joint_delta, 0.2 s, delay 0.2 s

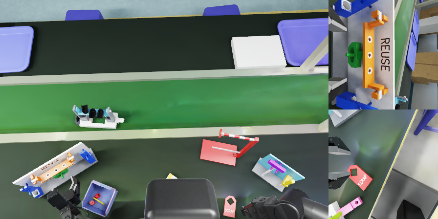R joints 108 -80 -57 -147 89 -43 41, 110 -308 110, 11 5 -99, -44 90 -1, 34. L joints 60 73 -24 -115 55 -52 63, 200 476 119, 73 49 -47, 56 -83 0, 84. Camera 76 23 1252, 38 2 -92, 1 -100 -2

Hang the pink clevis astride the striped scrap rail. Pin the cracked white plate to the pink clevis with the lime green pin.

R526436491511485500529501 L500500500500500500500499
